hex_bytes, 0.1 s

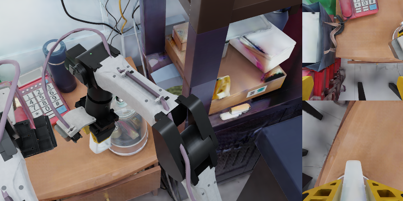R -144 765 409, -23 95 -23, -72 0 70, 25. L -258 601 300, -16 89 43, 94 0 35, 94. Camera 916, 0 83 55, 100 0 0

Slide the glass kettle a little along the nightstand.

7FE7DD7FF82C7FA7C4FFF800800800800800800000
